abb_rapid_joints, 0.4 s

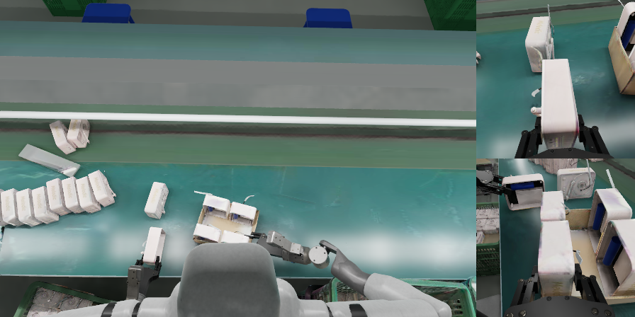R joints 7 63 -63 -106 30 -16 19, 244 -47 110, 24 91 -35, 97 -25 0, 43. L joints 39 76 55 -117 -28 -43 55, 193 289 77, 89 -9 -44, -10 -99 0, 43. Camera 22 1 1258, 44 -1 -90, 1 -100 2
T_ROB_R: MoveAbsJ [6.6,63.2,-62.9,-106.4,29.9,-16.4,19.5], vmax, fine, tool0;
T_ROB_R: g_MoveTo 42.9;
T_ROB_L: MoveAbsJ [38.7,75.7,55.3,-116.7,-28.4,-42.6,54.9], vmax, fine, tool0;
T_ROB_L: g_MoveTo 42.9;

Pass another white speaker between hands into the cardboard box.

T_ROB_R: MoveAbsJ [8.4,68.5,-60.8,-109.0,37.0,-16.4,25.3], vmax, fine, tool0;
T_ROB_R: g_MoveTo 72.3;
T_ROB_L: MoveAbsJ [35.0,75.5,52.5,-117.4,-26.6,-51.4,48.8], vmax, fine, tool0;
T_ROB_L: g_MoveTo 0.0;
